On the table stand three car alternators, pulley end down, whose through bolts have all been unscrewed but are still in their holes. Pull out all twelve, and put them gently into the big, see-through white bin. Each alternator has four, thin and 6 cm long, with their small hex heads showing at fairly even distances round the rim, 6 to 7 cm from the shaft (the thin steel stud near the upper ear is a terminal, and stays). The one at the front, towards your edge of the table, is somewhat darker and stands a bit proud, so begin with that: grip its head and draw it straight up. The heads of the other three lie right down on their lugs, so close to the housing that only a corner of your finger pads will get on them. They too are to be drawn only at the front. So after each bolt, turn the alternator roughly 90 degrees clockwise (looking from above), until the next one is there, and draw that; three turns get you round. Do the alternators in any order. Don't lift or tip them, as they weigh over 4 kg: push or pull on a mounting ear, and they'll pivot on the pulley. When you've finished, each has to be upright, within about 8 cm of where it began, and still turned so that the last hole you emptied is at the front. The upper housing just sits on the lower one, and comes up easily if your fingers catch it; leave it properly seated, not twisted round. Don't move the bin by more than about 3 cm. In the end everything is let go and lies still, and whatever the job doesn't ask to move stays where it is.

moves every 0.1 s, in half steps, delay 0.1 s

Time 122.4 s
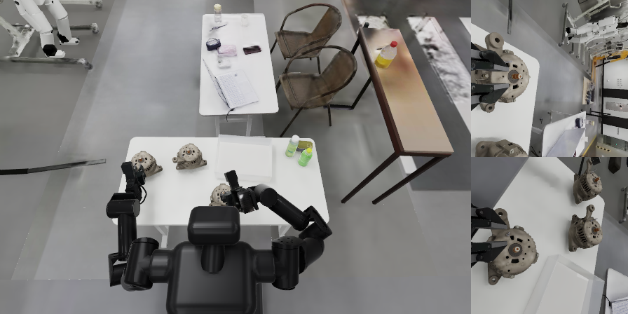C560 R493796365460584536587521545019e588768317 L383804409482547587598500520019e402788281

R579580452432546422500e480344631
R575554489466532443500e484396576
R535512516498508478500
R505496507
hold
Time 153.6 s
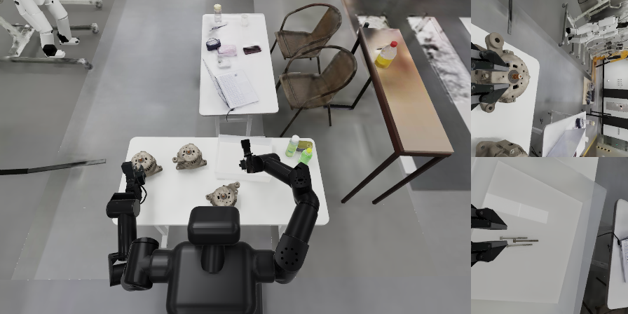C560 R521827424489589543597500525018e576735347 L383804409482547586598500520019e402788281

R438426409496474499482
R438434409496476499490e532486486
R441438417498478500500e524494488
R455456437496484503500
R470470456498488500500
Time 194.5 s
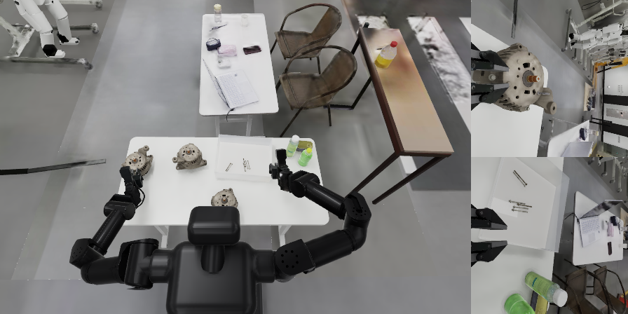C560 R559802413488571570599500516018e614725314 L373822412478547586597500525019e374765286

L502504500500500500481
L502504500500500500481
L502504500500500500490
L502504498500500500492
L502504498498500500492
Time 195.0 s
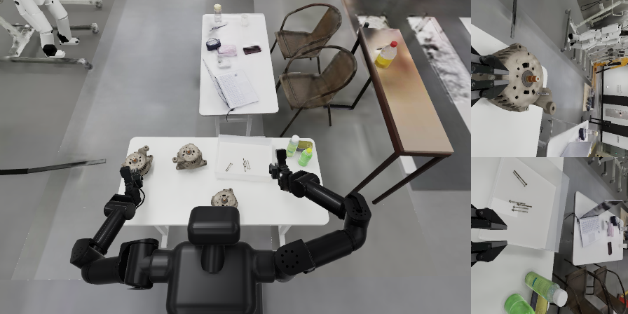C560 R559802413488571570599500516018e614725314 L373822413478546586597500525009e374765286

L502504498498502500492
L502494498
L502486498
L502460500
L502440500
L500420502
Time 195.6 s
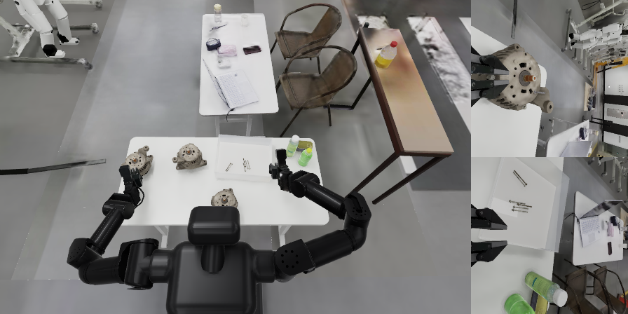C560 R559802413488571570599500516018e614725314 L373817412478547585597500525009e372762286

L498410502
L496440503
L498476502
hold
hold
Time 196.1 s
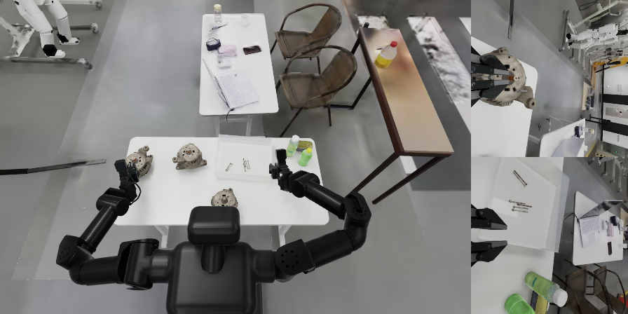C560 R559802413488571570599500516018e614725314 L373805412478547586597500525009e368755285

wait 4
L529496505498504500492
L561494512496508501492
L607492520494516499492
L634490524492520499492
L647484530494522499492
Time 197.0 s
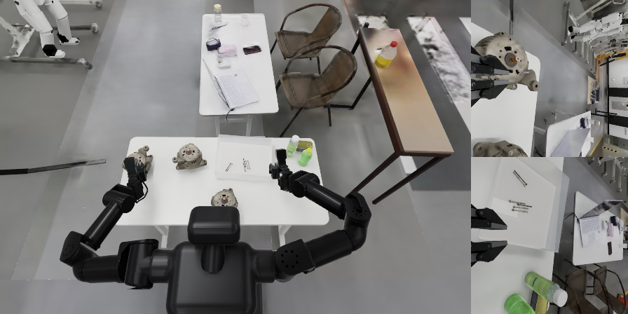C560 R559802413488571570599500516018e614725314 L387805414484551584598502518009e370758290

L647482532494522499492
L647482530494522499492
L649480530494522499492
L649482530492522499492
L649482532491522497492
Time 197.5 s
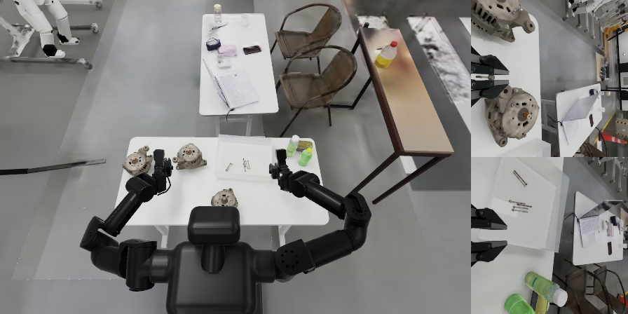C560 R559802413488571570599500516018e614725314 L427802421500559581600504497008e383766306

L647482530492520499492e580524578
L647482530492522499492e588518576
L649484530491522497492
L647484528492522499492
L646502526492522501492
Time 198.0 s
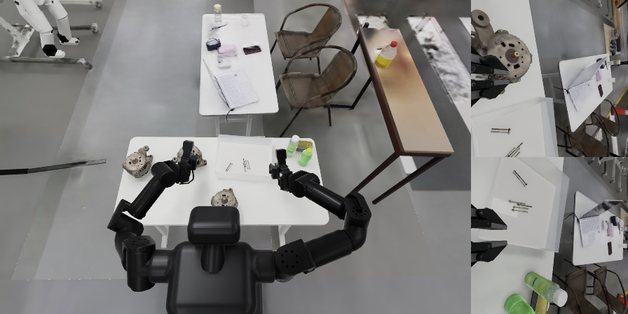C560 R559802413488571570599500516018e614725314 L459800427513565574598503480008e401770323

L642520527492524499492
L627558519490524500492
L611582518488524502492
L589602511489522504492
L573604512490520504492
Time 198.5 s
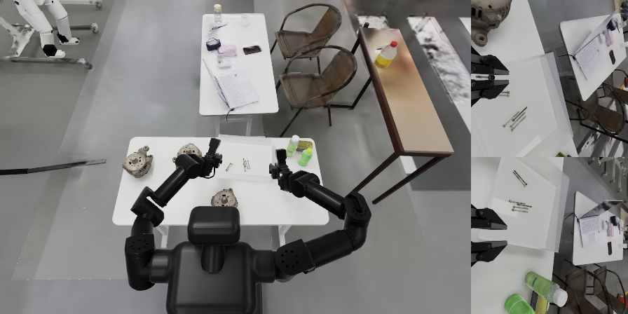C560 R559802413488571570599500516018e614725314 L490813432528572564592500460008e421766336

L547596512494512501492
L529580513
L513558508
L511540502
L507518503
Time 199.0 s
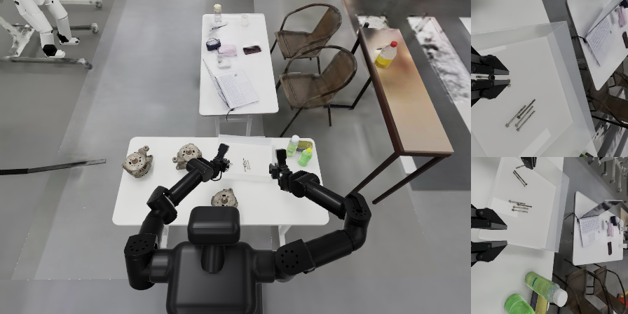C560 R559802413488571570599500516018e614725314 L498833435532574560589499454008e435765339

L506506499
L504498499
L504498499
hold
hold
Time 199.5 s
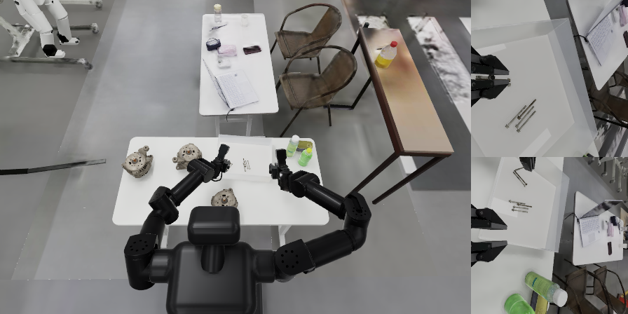C560 R559802413488571570599500516018e614725314 L499835436532574559589499454008e436765339

hold
L502500500500500502514
L502500500500500502511
L502496500500500500509
L502492500
L495464493
L487436486
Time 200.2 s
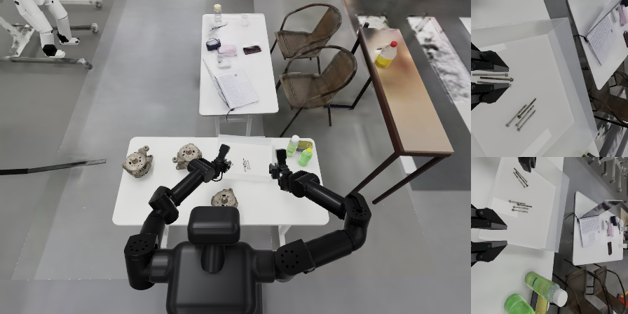C560 R559802413488571570599500516018e614725314 L499833435531574559589500454018e434765338

L457428471504494499500e413508486
L427436453506488499500e393522465
L389466446508482501519
L375482446510480496519
L362506452508480497513
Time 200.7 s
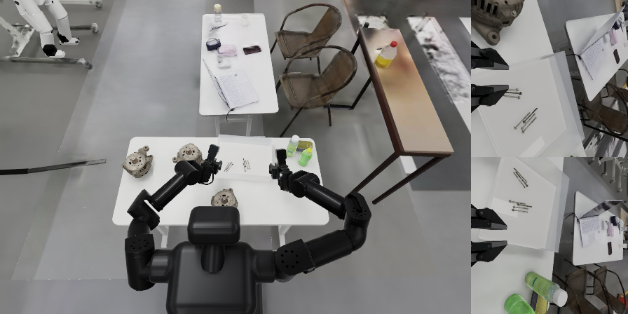C560 R559802413488571570599500516018e614725314 L483818426525571566593501463029e413769331

L358516463508478499500
L359524467506478499500
L361526467506478499500
L359526469506480501500
L359528469506480501500
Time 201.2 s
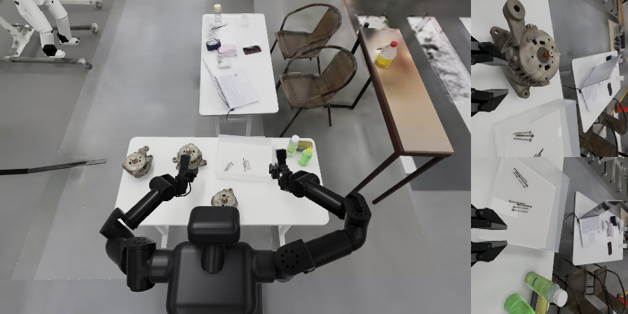C560 R559802413488571570599500516018e614725314 L447821418513565575598502481037e390771312

L357528469508478499500e448490422
L359528467508480499500e456490422
L358530465506480499500
L357528467506478501500
L357530467506478501500
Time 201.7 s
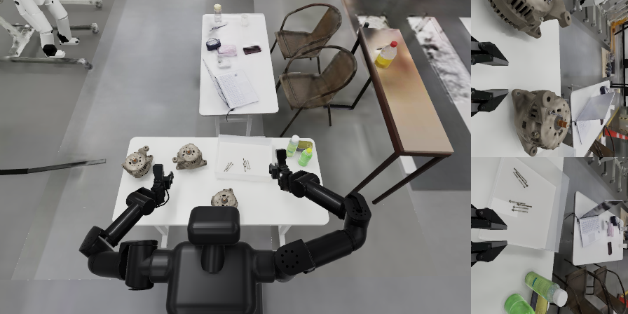C560 R559802413488571570599500516018e614725314 L412826411500558581600501500037e378767294

L357530467506478501500
L363528468504480501500
L371526469504482499500
L403518478504486499500
L432514483502490502500
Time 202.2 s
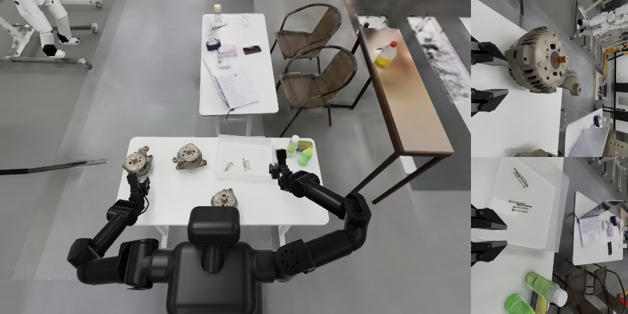C560 R559802413488571570599500516018e614725314 L380832405486554583599500517037e372762285

L468506493
L487502496e505506493
Le505508493
hold
hold
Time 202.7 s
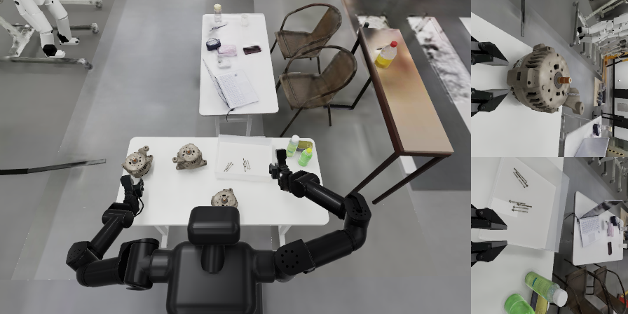C560 R559802413488571570599500516018e614725314 L373833403483553583598501520037e372762283

hold
hold
hold
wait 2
L498510514
L495520529500498498500
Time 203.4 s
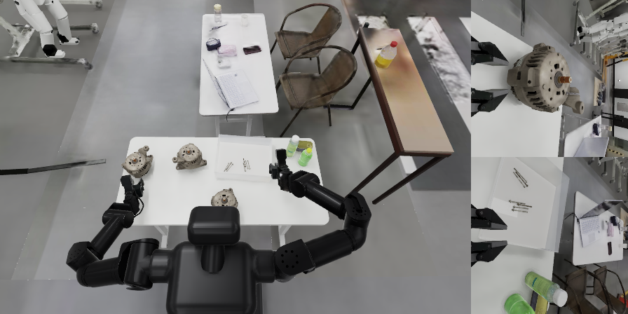C560 R559802413488571570599500516018e614725314 L373834403483553583598500519037e373763283

L493520530
L494512527
L497508517
L500504510
L499502504500500500475
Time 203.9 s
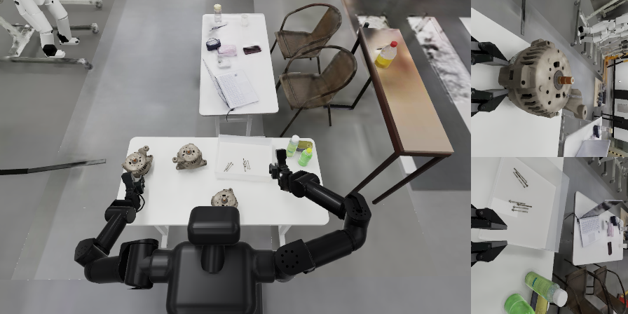C560 R559802413488571570599500516018e614725314 L372837409483553583598499521037e376767288

L498502500500500500475
L498502498500500502482
L500502500500500502488
L500502500500500500488
L500502498500500500488
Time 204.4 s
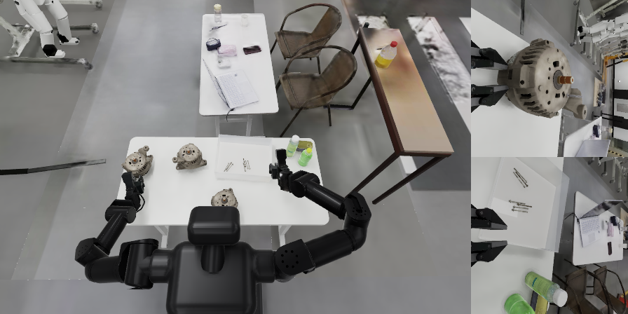C560 R559802413488571570599500516018e614725314 L372837409483553583598500520024e376767288

L496502499500504500490
L494502499500508500490
L489502498500514500490
L488502498498518500490
L483502497498520502490
L481502497500522502490
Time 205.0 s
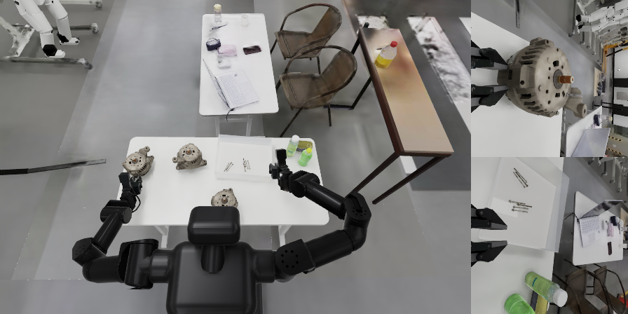C560 R559802413488571570599500516018e614725314 L371837409493553585600499509024e375765288

L480502499500524500490
L478502500498526500490
L476502502498526502490
L476502502500524502490
L476502502500524502490
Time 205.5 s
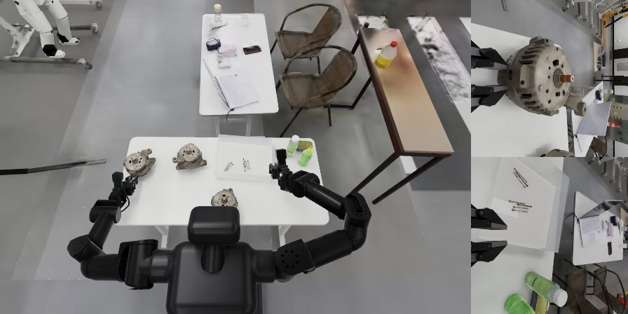C560 R559802413488571570599500516018e614725314 L367837409513552584599499485024e374763292

L476500504500522502490
L477500506498520502490
L479500508498518502490
L483502507500514500490
L485500507500510500490
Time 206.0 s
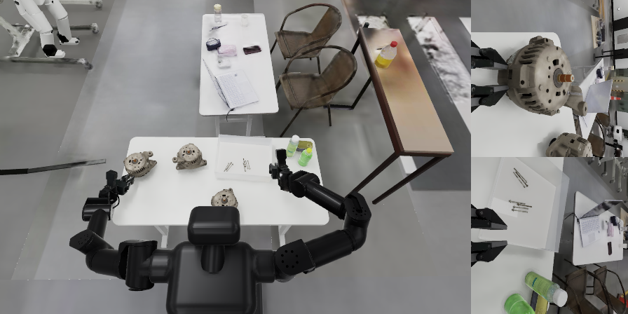C560 R559802413488571570599500516018e614725314 L363837410531553579593499464025e377764299

L491502506500504502514
L494502503500500502514
L496500501500498500511
hold
hold
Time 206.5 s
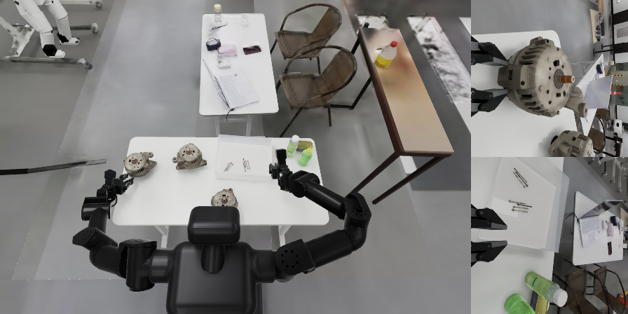C560 R559802413488571570599500516018e614725314 L362837411533553578592499462036e379764303

L496498501
L496498501
L492478487
L485458472
L501428471494490503500
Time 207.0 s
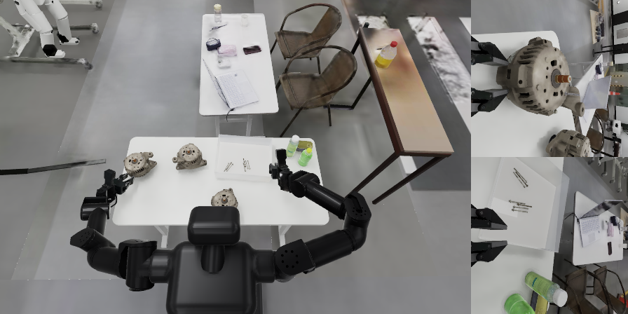C560 R559802413488571570599500516018e614725314 L362834410532552579593499463037e376762300

L513450480494490503500
L537432480492492501500
L543424501484474501463
L560400530484472503463
L553426538490480502475e496484511
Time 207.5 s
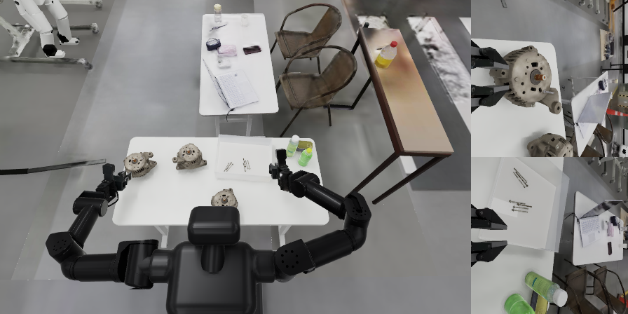C560 R559802413488571570599500516018e614725314 L367817408517560578598497481016e364746289

L535446539496488501494
L516474524498494498500
L508484513
L501494504
hold
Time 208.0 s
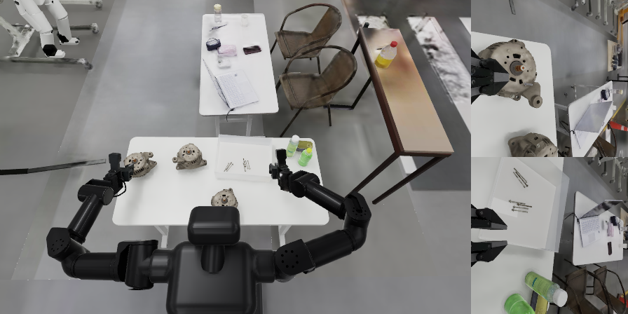C560 R559802413488571570599500516018e614725314 L373808413511564576599497489000e365746293

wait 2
L511498529496490501500
L522496557490482500500
L545484600484474499500
L552474627480464499500
L563468633481464497500
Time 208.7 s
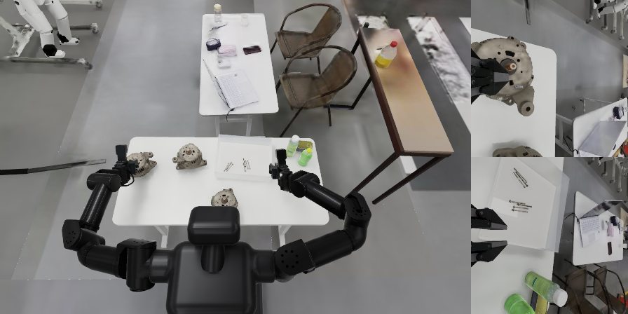C560 R559802413488571570599500516018e614725314 L376811424497573568600499506000e373752306

L559472624481464497500
L542494590488476498500
L535510565495488497500
L509540531498494500500
L507558515
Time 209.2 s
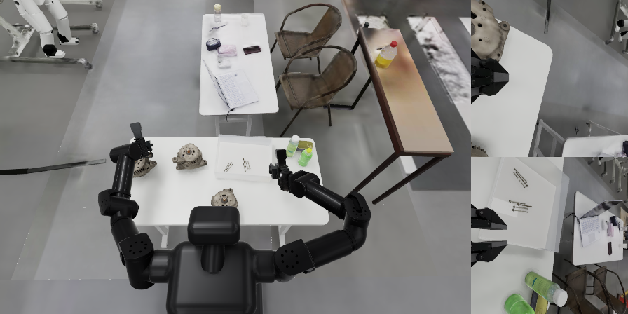C560 R559802413488571570599500516018e614725314 L386811447484581557596499528000e397751336

L499552496
L502532486
L508514474
L512506463
L517506446498502500500
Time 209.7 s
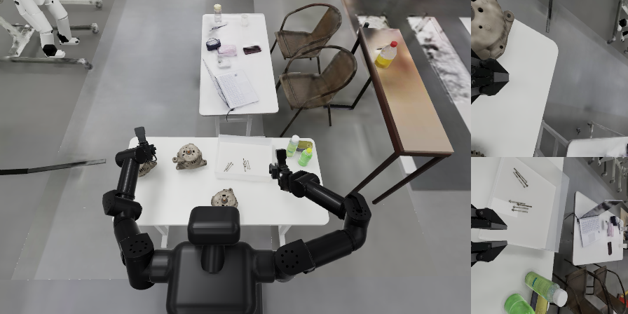C560 R559802413488571570599500516018e614725314 L388819445484580557596499529000e398755334

L521510434
L511516423494504501500
L504518418494504501500
L492516416494502501500e470536432
L484516416494502501500e472530432
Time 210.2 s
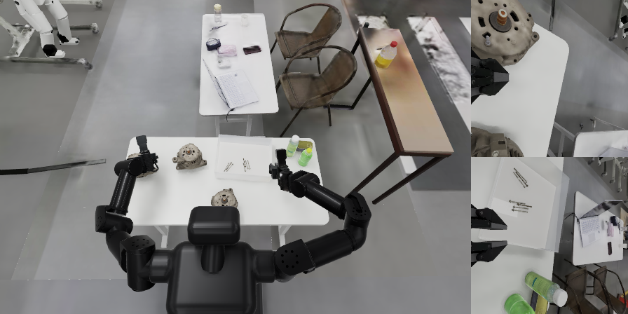C560 R559802413488571570599500516018e614725314 L394818430486581557597498526000e389763320

L474516419494502501500
L467512422494502503500
L466510433
L468506443499500504500
L472504456
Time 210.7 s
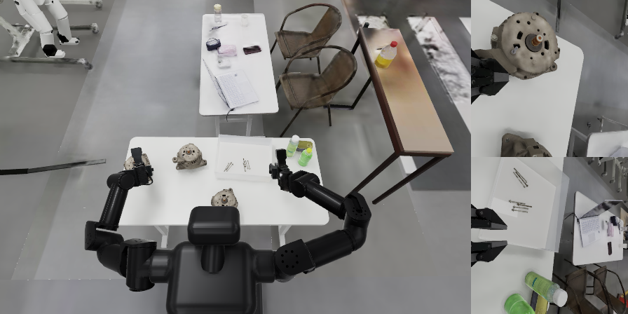C560 R559802413488571570599500516018e614725314 L390820413488582555597498523000e382767305

L474504466498500502500
L492486477
L508466487
L505448491505502503500
L494440491511504502500
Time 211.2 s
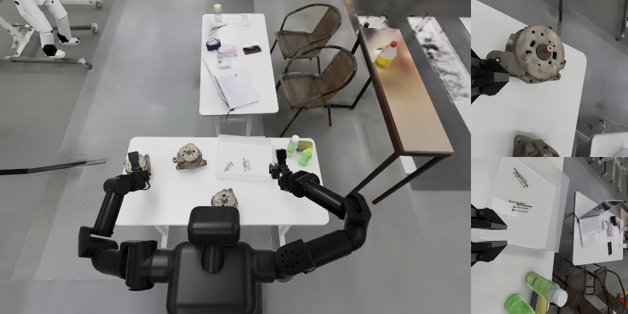C560 R559802413488571570599500516018e614725314 L389816406488583555597499523000e378765298

L456448491523510504519
L432460495536514506519
L416492486536514510515
L424518480534516508500
L438544480530514507500
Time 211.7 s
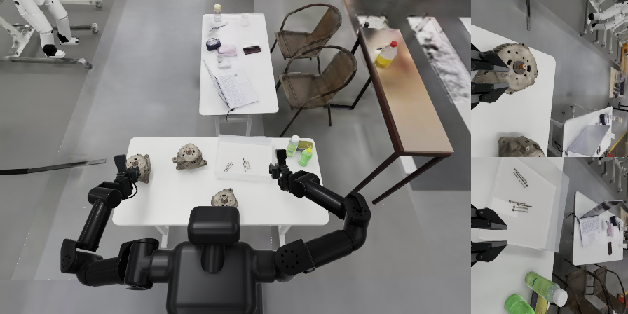C560 R559802413488571570599500516018e614725314 L377804407493563578599498511018e371760284

L448556482529512505500
L472558489518508501500
L485556494506502501500
L496526503
L498508502
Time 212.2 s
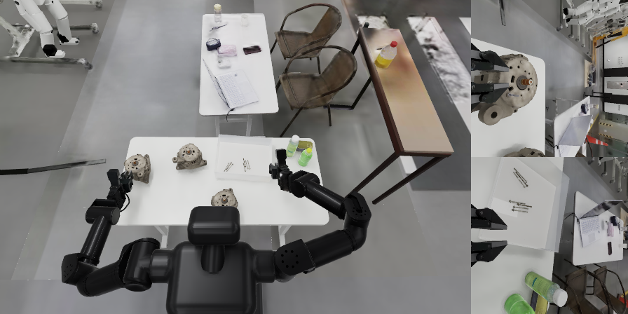C560 R559802413488571570599500516018e614725314 L368815405498547588600500503018e373764275

hold
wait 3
L514516510
L526528520
L521534515
L505530507
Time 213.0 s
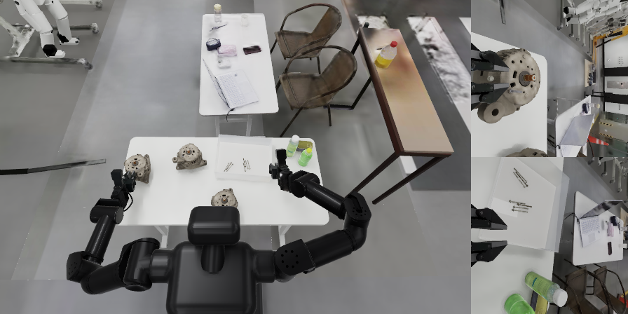C560 R559802413488571570599500516018e614725314 L371819408498547588600500502018e375766277

L500522500
L500512500
L500504500
L500504500
L502504498500500500482
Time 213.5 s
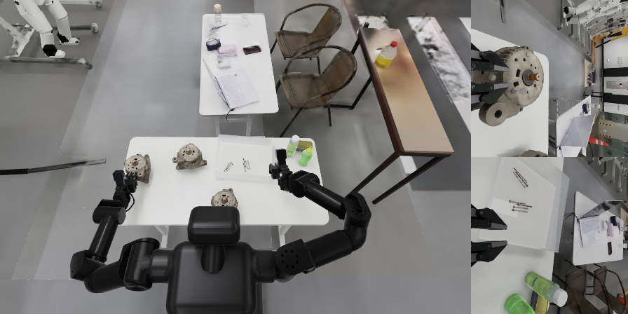C560 R559802413488571570599500516018e614725314 L371822408498546589600500502018e376768278

L502504498500500498482
L502506498500500498490
L502506498498500500491
L502504498498500500491
L502504498498500500491
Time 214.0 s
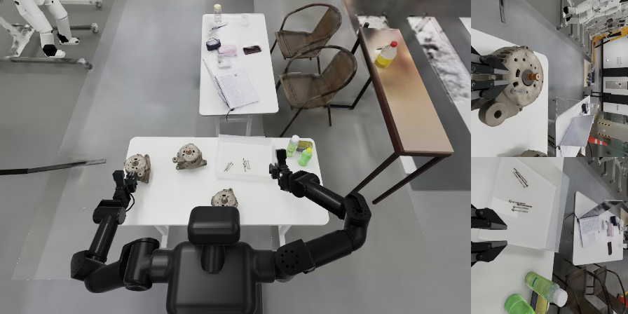C560 R559802413488571570599500516018e614725314 L371822408498546589600500502009e376768278

L504496497
L506486497
L504464499
L502448500
L500428500
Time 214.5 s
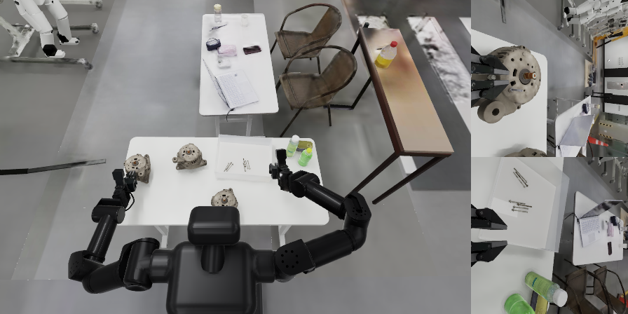C560 R559802413488571570599500516018e614725314 L372818408498547588600499503009e375766278

L500418500
L498414500
L498420500
L498454500e493488495
L498484500e502502498
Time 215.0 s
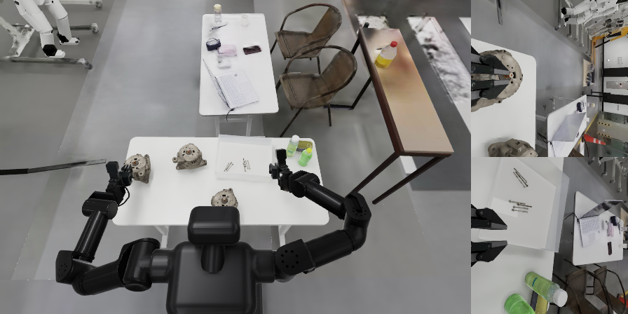C560 R559802413488571570599500516018e614725314 L372799408498547588600500502009e370759276

hold
hold
hold
L517470503498502500492
L533446505496504501492
L574432516496510503492
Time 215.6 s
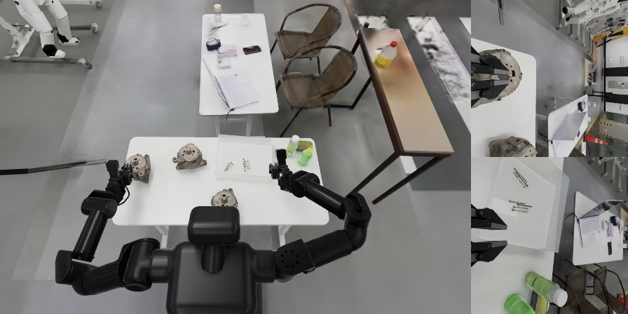C560 R559802413488571570599500516018e614725314 L374796408499549587600499502009e369758277

L607440522494514503492
L634460526494516503492
L639478529494514503492
L647490528494514501492
L647488530496514501492
